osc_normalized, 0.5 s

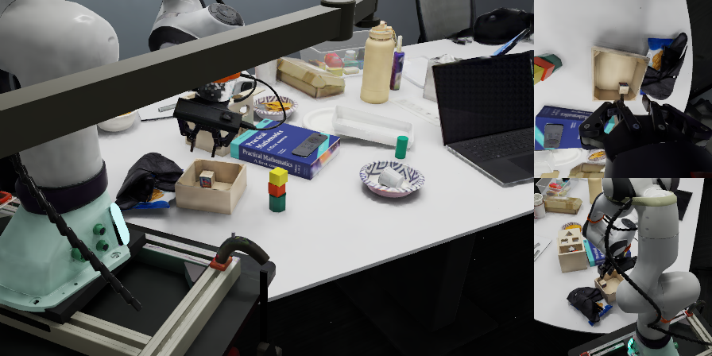R 422 10 113, 13 28 -95, -28 93 23, 46. Camera -514 -541 666, 80 33 -50, 39 -92 0

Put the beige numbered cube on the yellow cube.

[0.000, 0.002, -0.027, -0.007, -0.006, 0.010, -0.05]
